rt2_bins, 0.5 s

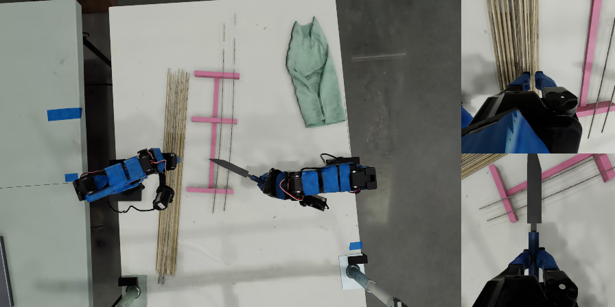R -9 -77 111, -1 32 -95, 88 -44 -16, 15. L 55 178 46, 9 -24 -97, -9 -97 23, 13. Camera 27 24 809, 6 -1 -100, -2 -100 1

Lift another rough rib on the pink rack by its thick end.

0 128 128 128 128 128 128 255 86 96 131 132 144 122 225
